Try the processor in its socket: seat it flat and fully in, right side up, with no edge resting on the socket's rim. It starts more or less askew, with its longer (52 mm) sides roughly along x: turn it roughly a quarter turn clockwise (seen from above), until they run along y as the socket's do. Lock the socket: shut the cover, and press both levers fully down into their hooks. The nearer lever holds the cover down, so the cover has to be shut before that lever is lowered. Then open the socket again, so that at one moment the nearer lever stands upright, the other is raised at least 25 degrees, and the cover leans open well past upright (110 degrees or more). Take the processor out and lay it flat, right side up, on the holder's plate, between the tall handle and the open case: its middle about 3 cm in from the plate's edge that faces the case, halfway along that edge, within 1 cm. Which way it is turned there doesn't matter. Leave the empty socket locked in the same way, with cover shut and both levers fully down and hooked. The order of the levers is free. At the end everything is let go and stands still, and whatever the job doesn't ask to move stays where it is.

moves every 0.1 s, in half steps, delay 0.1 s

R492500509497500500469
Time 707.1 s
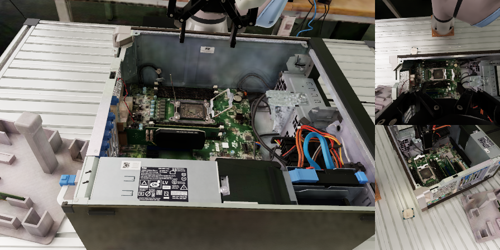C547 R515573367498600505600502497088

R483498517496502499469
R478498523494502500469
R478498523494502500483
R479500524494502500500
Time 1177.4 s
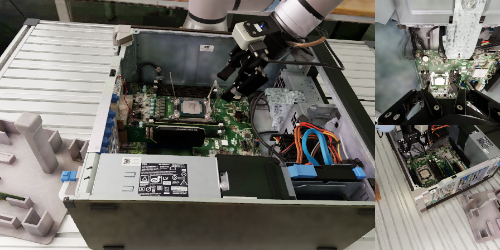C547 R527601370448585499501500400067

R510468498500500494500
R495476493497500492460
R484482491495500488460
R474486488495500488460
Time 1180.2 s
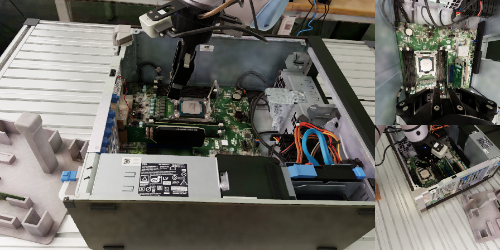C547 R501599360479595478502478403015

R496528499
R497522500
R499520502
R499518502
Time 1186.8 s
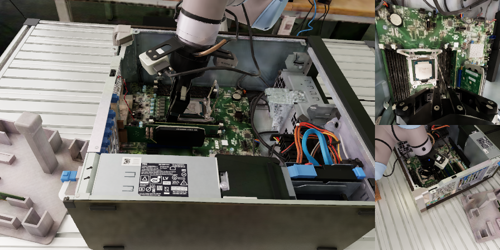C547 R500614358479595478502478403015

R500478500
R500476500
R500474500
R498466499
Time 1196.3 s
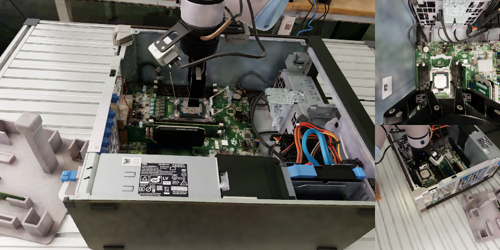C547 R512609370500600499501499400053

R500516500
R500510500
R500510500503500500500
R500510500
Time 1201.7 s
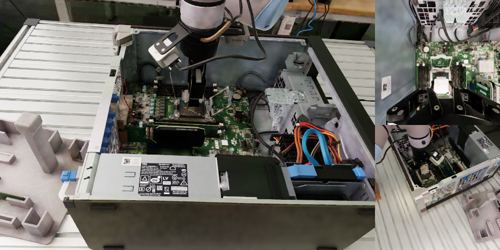C547 R512609370500600500502500400044

R498488499500498500490
R498476496499496502490
R500466494499492502490
R500468494500492500490
R500470494500492500490
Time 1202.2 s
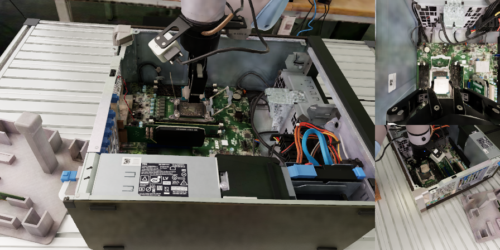C547 R512605369499600500505500400044

R497470495500494500490
R498468493500494500490
R498466493500492500490
R500468494500492500490
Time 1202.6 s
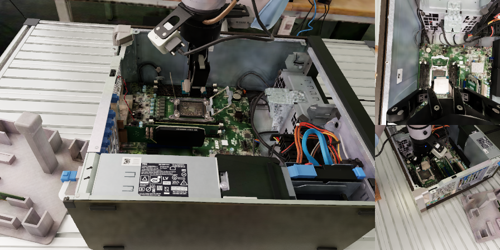C547 R512599368500600500509500400044

R498470496500492500490
R495472493500492500490
R492472491500490500490
R488472490500490500490
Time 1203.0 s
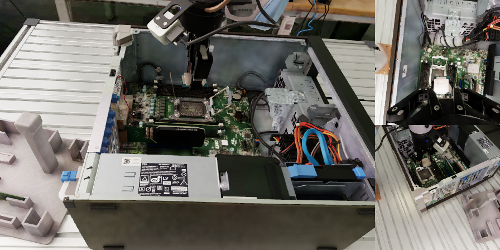C547 R511594367500600500514500401044

R488470490500490500490
R488472490500490500490
R492480493500494500490
R488484492500492500490
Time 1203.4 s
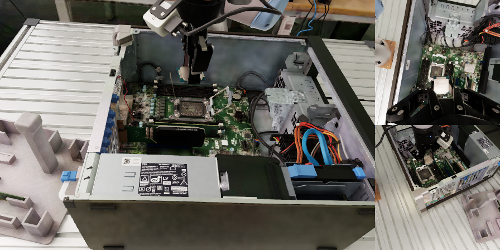C547 R509588365500600500520500402044

R485484490500492500490
R481478486500488500490
R481478486500488500490
R479478487500486500490
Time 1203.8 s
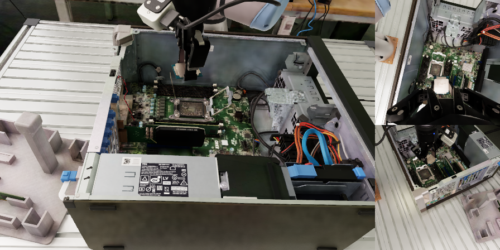C547 R506585363500600500526500403044

R479478487500488500490
R487486491500492500490
R487486491500492500490
R485486490500490500490
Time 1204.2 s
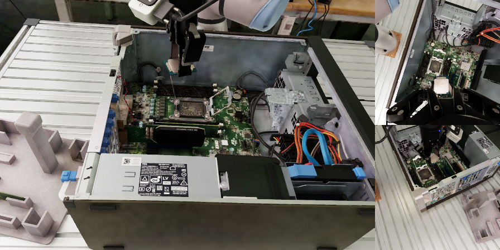C547 R503581361500600499533500406044

R478480486500488500490
R479480485500488500490
R478480486500488500490
R481480486500488500490
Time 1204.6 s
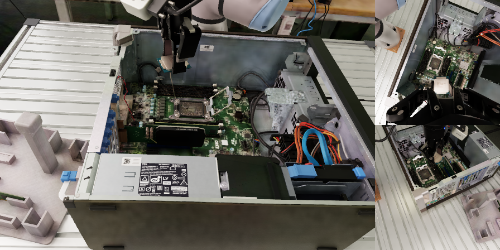C547 R500578358500600499539499408044

R487486491503492500490
R486488488503492500490
R482490487500490500490
R476488482500486500490
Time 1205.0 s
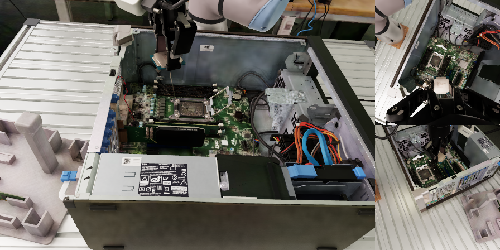C547 R496575356499600500546500411044

R476488482500486500490
R477486480501488498490
R477488483500488500490
R477490480501488498490
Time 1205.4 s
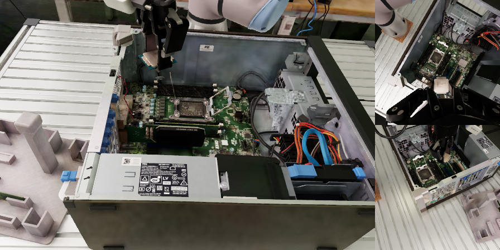C547 R493573353500600500552500415044

R479496479501488498490
R477496478501488498490
R477498478501488498490
R476496479501488498490
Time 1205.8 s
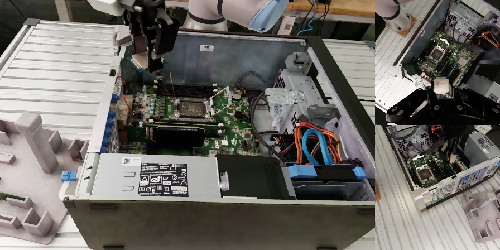C547 R489571349500600500559500419044

R474498478501488498490
R483498486500490500490
R483500483501490498490
R482500482501490498490
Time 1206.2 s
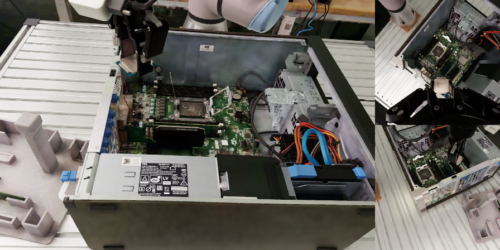C547 R485571346501600501564500423044

R476500476501488498490
R477502478501488498490
R477502478501488498490
R477502478501488498490
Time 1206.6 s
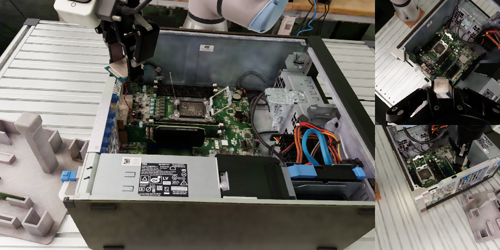C547 R481571342502600502570500428044

R480502483501490498490
R480502483501490498490
R479502482503490500490
R476500476503488500490
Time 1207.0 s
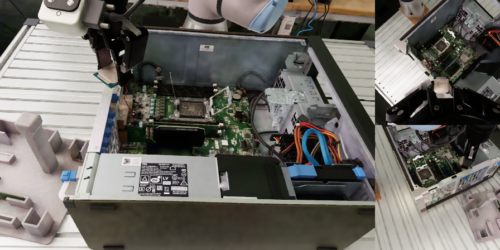C547 R477571338502600502574500433044

R476502476501488498490
R477502478501488498490
R477502478501488498490
R482500482500490500490
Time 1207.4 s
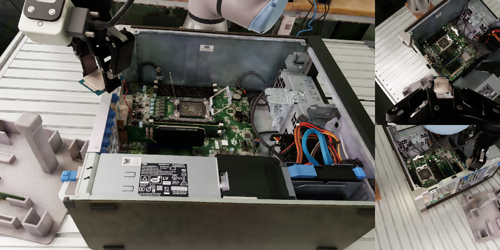C547 R473571334503600504579500439044

R482502482501490498490
R480502480501490498490
R476502476501488498490
R477502478501488498490
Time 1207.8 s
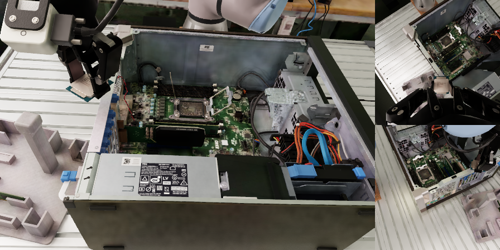C547 R470571330503600504583500444044

R476502479501488498490
R477502478501488498490
R480502483500490500490
R482502482501490498490
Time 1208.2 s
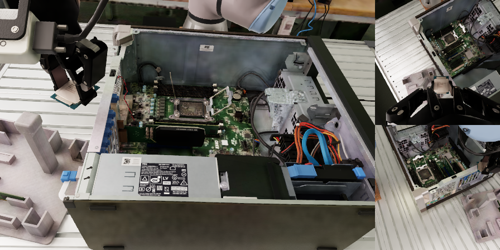C547 R465571326503600505587499451044

R479502482501490498490
R474504478501488498490
R474504478501488498490
R476504476503486500490
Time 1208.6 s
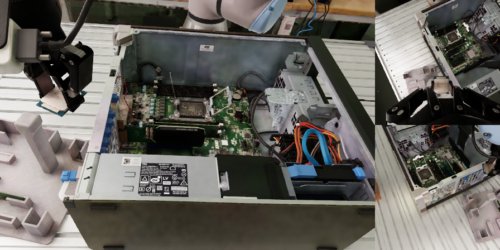C547 R462571322504600505590499457044

R477504478503486500490
R485504487501492498490
R485510487501492498490
R483514486501492498490
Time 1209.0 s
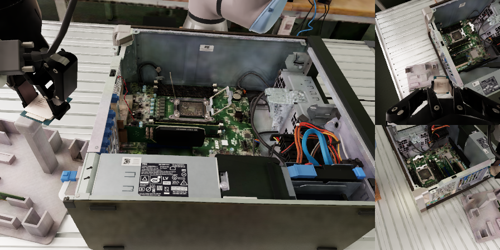C547 R458572319504600507593499464044

R479518482501490498490
R483516483501492498490
R486512488501494498490
R491514492
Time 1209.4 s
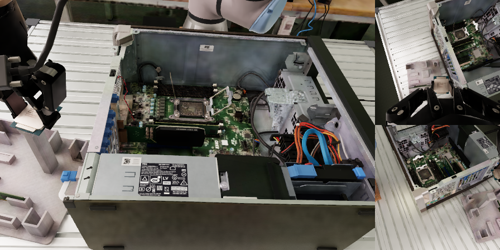C547 R454575316504600508595498469044

R492516493501496498490
R491520495503496500490
R491518495
R493516496503498500490
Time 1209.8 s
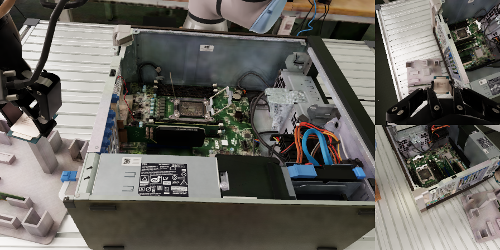C547 R453577315505599509596498471044

R494514495501496498490
R495512496
R497512497
R495510496
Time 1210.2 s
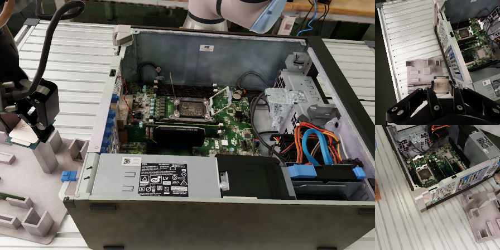C547 R452579314505599510596498473044

R495512496501498498490
R496510499
R496510499
R497508500
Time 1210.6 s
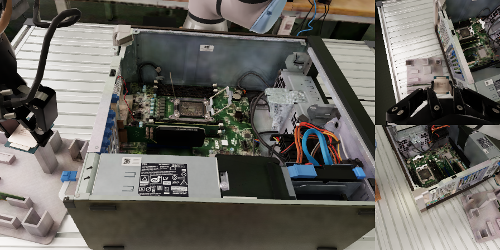C547 R452581314505599510596497474044

R497510497
R498508499
R497510500501498498490
R497508500
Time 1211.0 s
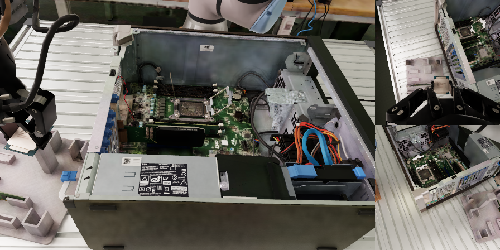C547 R451582313506599510596497474044

R497508500
R498506499
R497506497
R497508497
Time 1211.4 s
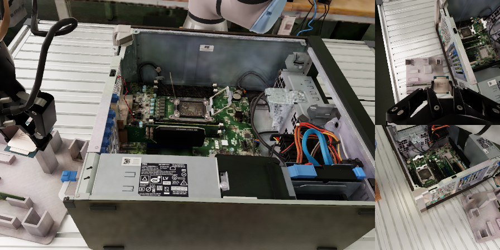C547 R451583313506599511597497475044

R497508497501498498490
R497508500
R497506500
R497504500
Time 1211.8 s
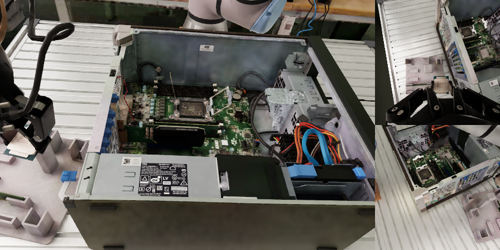C547 R450584313506599511597497475044

R500504500
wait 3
R498514499503500500490
R498526499506500502490
R498526499
R500524497504500501490
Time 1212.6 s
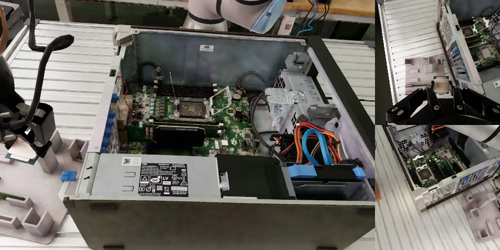C547 R450586313506599513597498475044

R501528498506500500490
R501524498
R502522501
R502524501
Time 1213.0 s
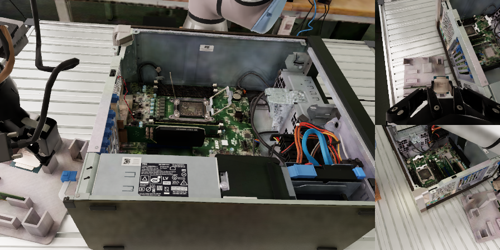C547 R450591312506599516597499475044

R502530504
R502530504
R503532505
R502530504
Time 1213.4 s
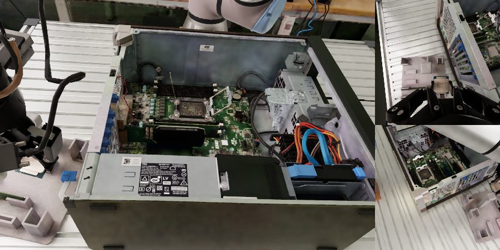C547 R450595313505599516597499475044

R500530506
R500530506
R502530507
R500528506
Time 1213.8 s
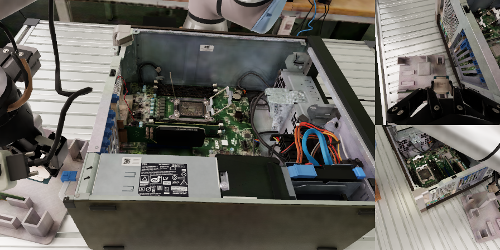C547 R451600314505599516597499475044

R500526506
R500526506
R502522504
R502520504
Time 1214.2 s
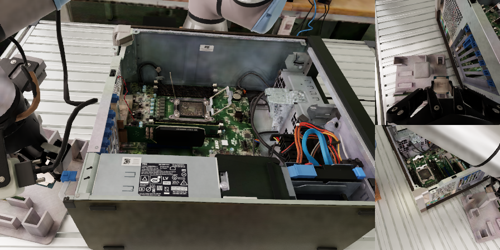C547 R451605314505599516597499475044

R500518503
R500518503
R500516503
R500514506
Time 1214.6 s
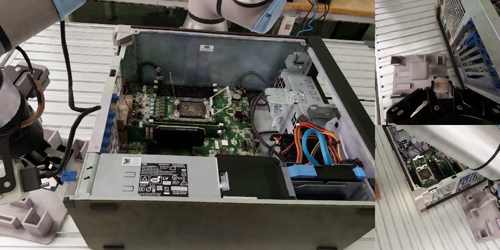C547 R451608315505599516597499475044

R499514504
R500512503
R500510503
R500508503
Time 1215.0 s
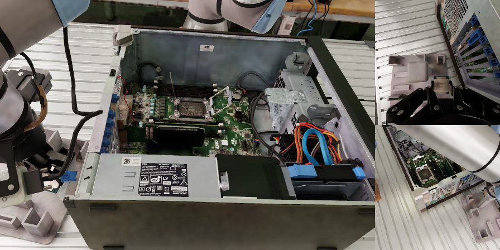C547 R451610315505599516597499475044

R500510503
R499510502
R500508503
R500508503
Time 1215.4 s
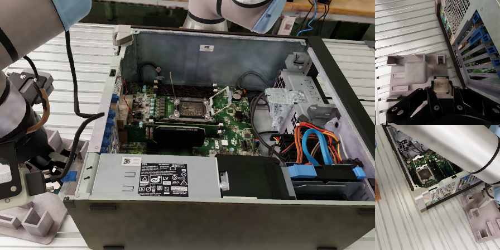C547 R451611315505599516597499475044

R500508503
R499508502
R500506503
R500508503
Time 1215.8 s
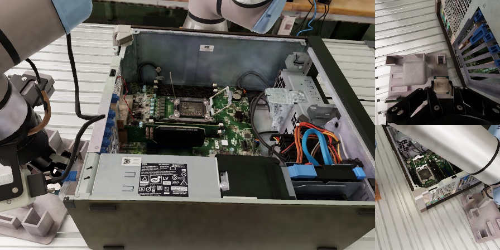C547 R451612316505599516597499475044

R500508503
R499506502
R500506503
R500508503
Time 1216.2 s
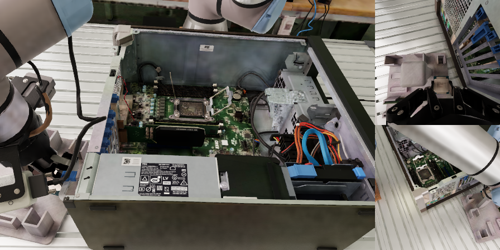C547 R451613316505599516597499475044

R500508503
R499504502
R499502502
hold
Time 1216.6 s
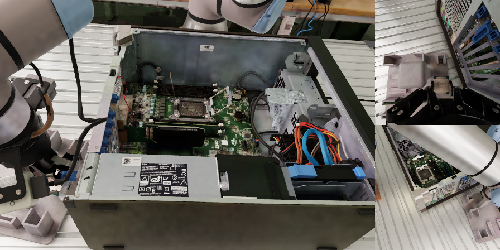C547 R451614316506599516597499475044

hold
R500506500
R502512501
R502516501
R502512504
R502510501
R502510501
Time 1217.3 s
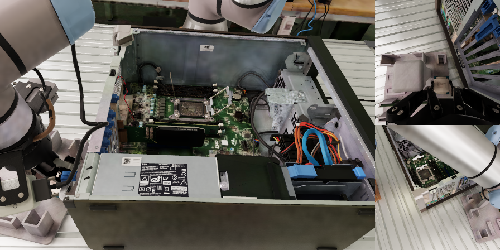C547 R451616316505599516597499475044

R502512501
R502512501
R502510501
R502508501
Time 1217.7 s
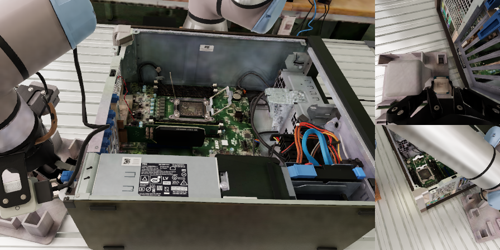C547 R451617316505599516597499475044

R502508501
R502508501
R502508501
R502506501
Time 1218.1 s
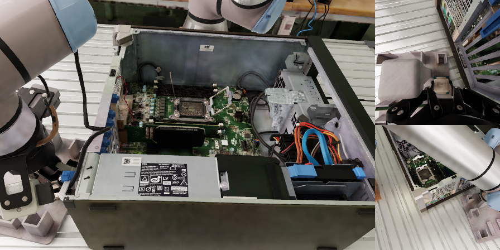C547 R452619316505599516597499475044

R502506501
R502506501
R502506501
R502506501
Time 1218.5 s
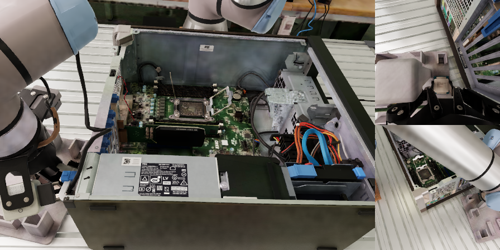C547 R452619317505599516597499475044

R502506501
R502506501
R502506501
R502506501
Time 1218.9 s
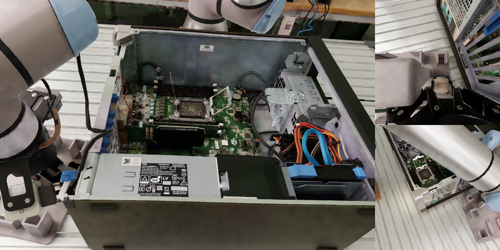C547 R452620317505599516597499475044

R502506501
R502504501
R502504501
R502504501
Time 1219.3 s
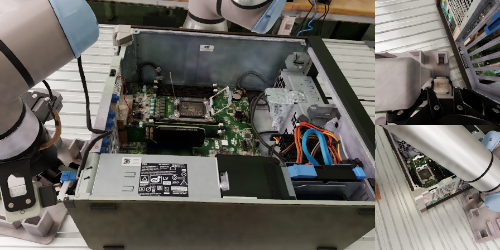C547 R452621317505599516597499475044

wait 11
R502504501
R500506503
R500506503
R500508503
R500506503
R500506503
R502506504
R503504503
R503504503
R503504503
R502504504
R502504504
R503504503
R503504503
R503504503
R502504504
R502504504
R500504503501500498514
R500504503501500498508
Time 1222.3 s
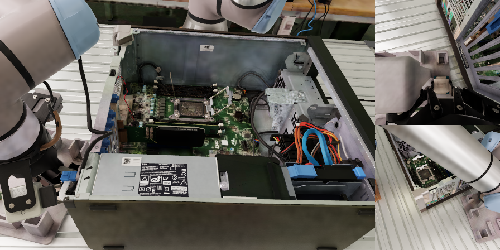C547 R452621317505599516597499475044

R500502503501500498508
hold
R498492499
R500486497
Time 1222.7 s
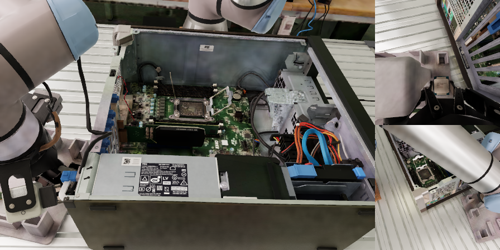C547 R452622317506598516597498475052

R498474496
R498466493
R498462493
R498472493
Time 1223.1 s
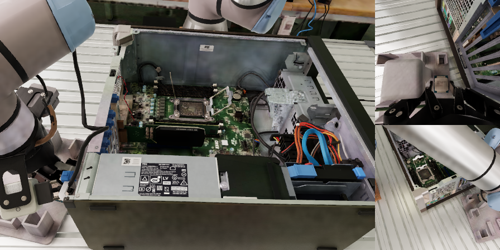C547 R451617316506598517597498475052

R501484496
R500494497
R501496498
hold
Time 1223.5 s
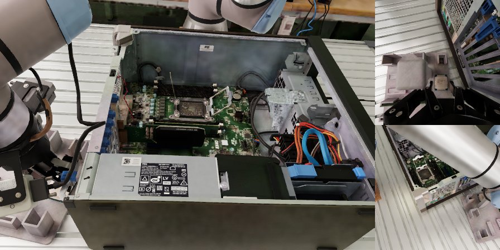C547 R451615316506598516597498475052

hold
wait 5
R500488497
R498476496
R500468494
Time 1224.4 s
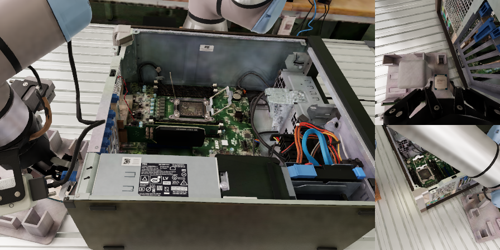C547 R451614316506598516597498475052

R498468496
R500468494
R497470495
R498472496
